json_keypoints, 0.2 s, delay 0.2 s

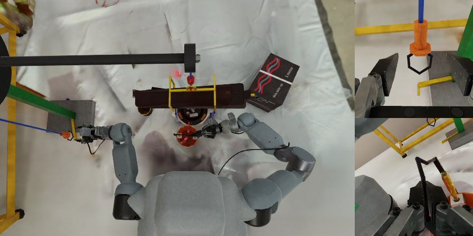R 286 -6 261, -23 96 -15, 88 14 -46, 6. L 282 627 326, 0 94 -33, 100 0 0, 58. Camera 127 -7 1591, 19 7 -98, 1 -100 -6
{"right": {"points": [313.8, -121.8, 278.5, 274.9, -8.2, 266.6, 297.6, -4.6, 254.6]}, "left": {"points": [281.7, 513.2, 365.4, 321.2, 626.5, 326.3, 243.1, 626.7, 326.1]}}

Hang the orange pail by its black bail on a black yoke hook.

{"right": {"points": [273.0, -143.2, 298.6, 258.7, -24.1, 288.5, 276.3, -24.5, 279.1]}, "left": {"points": [281.5, 513.2, 365.4, 321.5, 626.5, 326.4, 242.5, 626.8, 326.2]}}
